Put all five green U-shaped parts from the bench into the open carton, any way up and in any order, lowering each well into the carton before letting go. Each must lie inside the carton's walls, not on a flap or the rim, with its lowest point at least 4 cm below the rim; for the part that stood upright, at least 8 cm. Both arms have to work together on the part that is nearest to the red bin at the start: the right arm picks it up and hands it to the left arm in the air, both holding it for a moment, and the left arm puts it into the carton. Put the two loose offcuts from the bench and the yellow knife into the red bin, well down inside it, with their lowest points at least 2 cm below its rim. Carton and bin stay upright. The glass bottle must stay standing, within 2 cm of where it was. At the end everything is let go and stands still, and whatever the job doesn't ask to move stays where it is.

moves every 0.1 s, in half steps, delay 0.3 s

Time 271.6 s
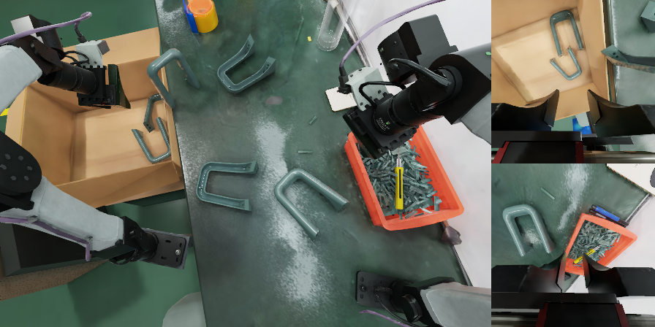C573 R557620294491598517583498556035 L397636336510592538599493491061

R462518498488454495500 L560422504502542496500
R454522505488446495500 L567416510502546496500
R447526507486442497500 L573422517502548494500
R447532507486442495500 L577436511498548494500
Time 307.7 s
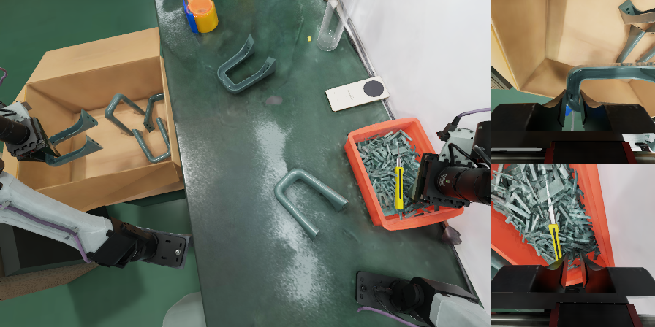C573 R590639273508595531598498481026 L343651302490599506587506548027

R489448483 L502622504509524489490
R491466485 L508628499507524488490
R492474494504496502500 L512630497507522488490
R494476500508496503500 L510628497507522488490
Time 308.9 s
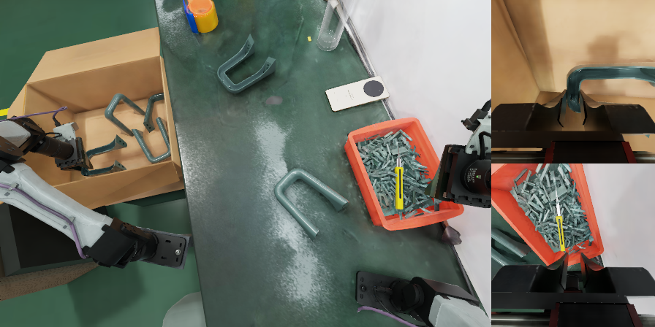C573 R590626272508595532598498481026 L338689304493599510596504526027

R494476508510496503500 L516552493507504488490
R494476508512496503500 L518552493505504488490
R493476510512496501500 L516552493507504488490
R493476510512496501500 L514548495507506490490
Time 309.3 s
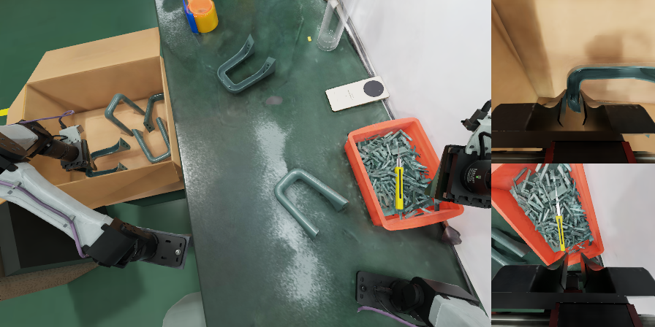C573 R590626272508595531598498481026 L338694305493599511597504525027

R495476508510496503500 L512542497507506490490
R495478508510496503500 L512538497507504490490
R495476508512496503500 L514536497507504490529
R493476510512496501500 L514536495507504490529
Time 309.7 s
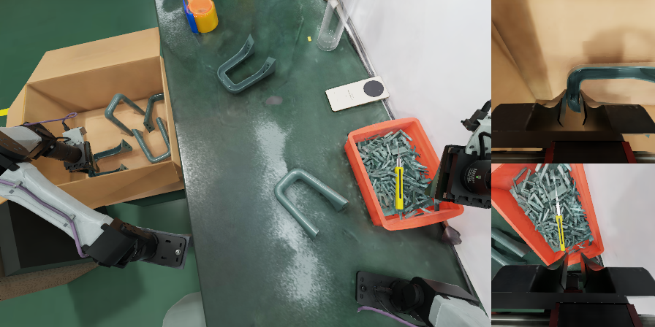C573 R590626272508595531598498481026 L339697304494599510597504525027

R493476510512496501500 L518532493505502488526
R495478508510496503500 L521528489503502488500
R495478508510496503500 L521528489503502488500
R495478508510496503500 L519528491505502488500
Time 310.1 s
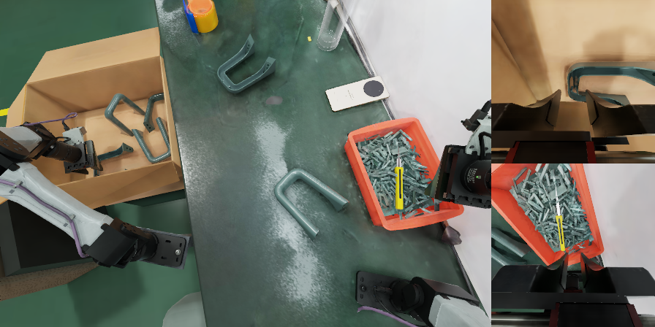C573 R590626272508595531598498481026 L338697305493599511597504524054

R494476508512496501500 L519528491505502488500
R494476508512496501500 L521528491505502488500
R495478508510496503500 L519528491505502488500
R495478508510496503500 L519528491505502488500
R495478508510496503500 L519528491505502488500
R494478508510496503500 L519528491505502488500
R494478508510496503500 L519528491505502488500
R493478510510496503500 L519528491503502490500
R493478510510496503500 L517524491501502492500
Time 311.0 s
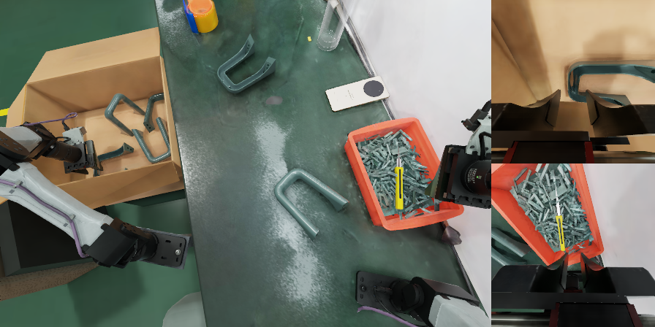C573 R590626272508595532598498481026 L338697305493599511597504524055

R493478510510496503500 L514516495
R495478508510496503500 L510510497
R495478508510496501500 L508510497
R495480508510496501500 L508510497
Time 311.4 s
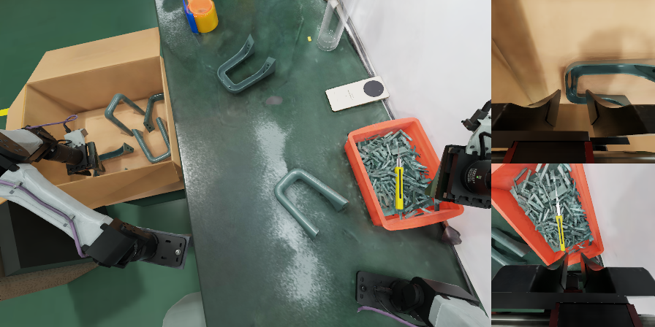C573 R590626272508595532598498481026 L340699304497599512597500525055

R496482506510496501500 L508510497
R496482506508498501500 L508508497
R496484506508496501500 L508510497
R496484506508496503500 L508510497
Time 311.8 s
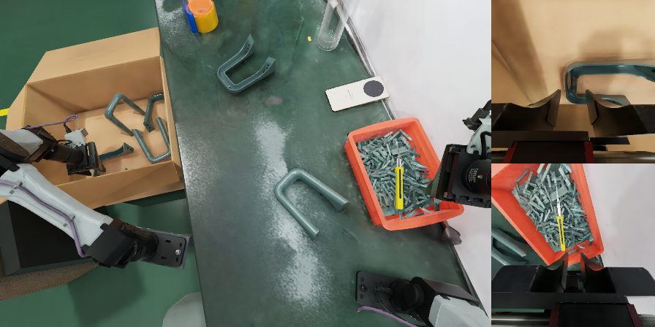C573 R590625272508594532598498481026 L340699304497599513597500525055

R498484506508498501500 L508508497
R496484504508498503500 L508508497
R496484504508496501500 L508508497
R498484504508496501500 L506508496
R496484504508496501500 L506508496
R496484504506498502500 L506508496
R496486504506498502500 L506508496
R496484504508496501500 L506506496
R496486506508496501500 L506506496
R496486506508496501500 L506504496
R498486504506498502500 L506504496
R498486504506498502500 L506492496
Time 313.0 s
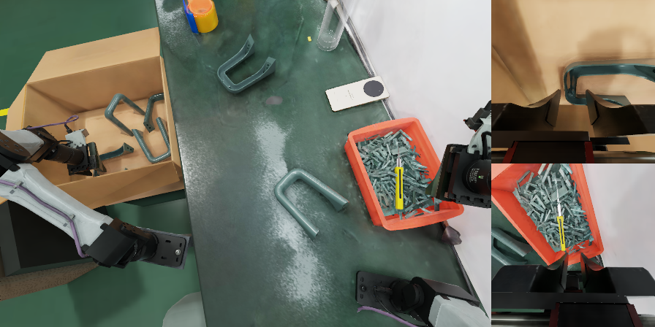C573 R590625272508594533598499481026 L340700304498599513597499524055

R496486504506496500500 L508478497
R496486504506496500500 L510448497
R496486506506496500500 L510418499502502500500
R498486504506498500500 L506402502
R498486504508498501500 L503380512506502504500
R498486504508498501500 L507374514506502504500
R498486504506498500500 L520382507
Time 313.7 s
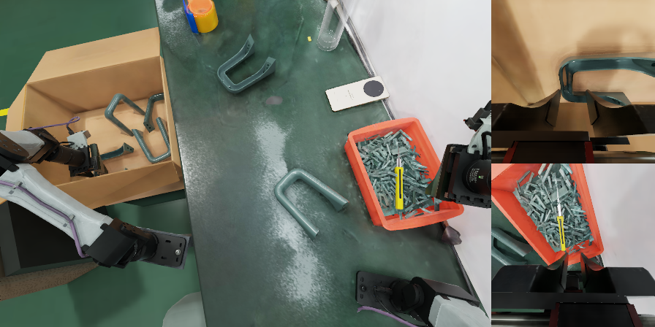C573 R590625272508594533598499481026 L342698302500599511597498524055

R498486504506496500500 L534386506502504500500
R498486504506498500500 L546388509502506498500
R498486504506498500500 L551392511502506498500
R498486504506498500500 L555392516504508498507
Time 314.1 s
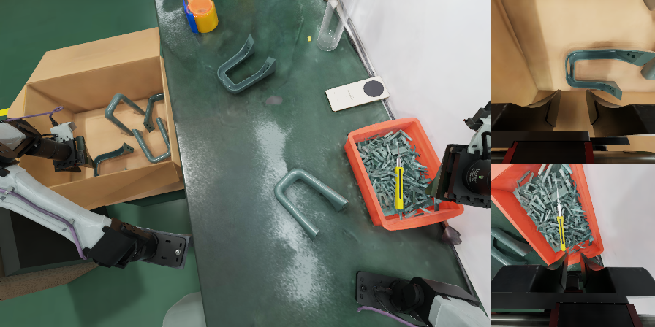C573 R590625272508594533598499481026 L341683304496599515597500524055

R498486504506498500500 L559394516504508500507
R498486504506498500500 L554412509502506498505
R498486504506498500500 L557416514504508498500
R498486504506498500500 L563420514504508498500
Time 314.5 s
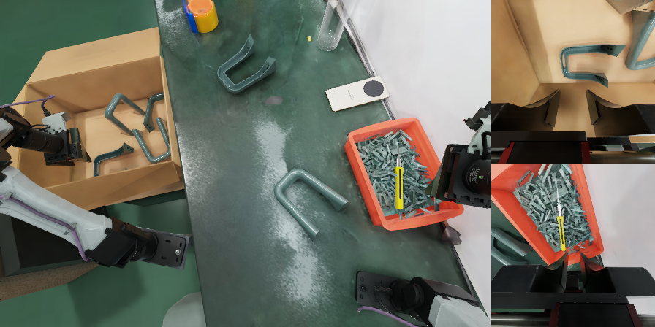C573 R590625272508594533598499481026 L346671306496598517598500519059

R498486504506498500500 L575418515504510498500
R498486504506498500500 L581414521506512498500
R498490504506498500500 L583416523506514500500
R498494502 L585422521506514498500
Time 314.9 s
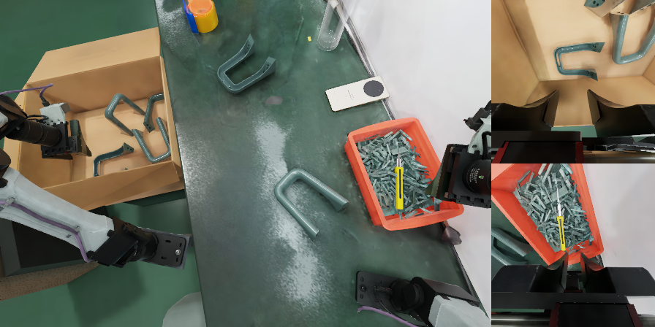C573 R590625272508594533598499481026 L352663308497598519599500515062

L589432520506516498500
L591438518506516498500
L591442518506516498500
L591444520508516499500
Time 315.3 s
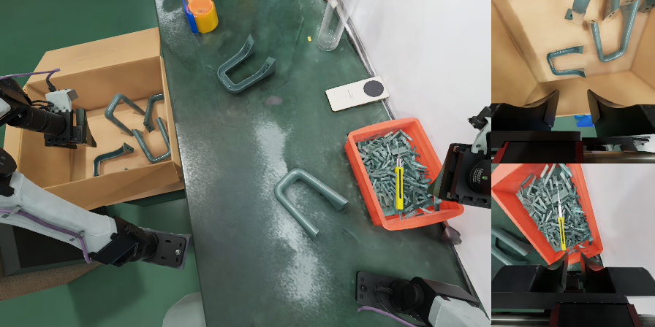C573 R590623272508593535598499481026 L364653314498598522600501504062

L591448522508518499500
L593450520508518499500
L593454522508520497500
L593458520508520497500
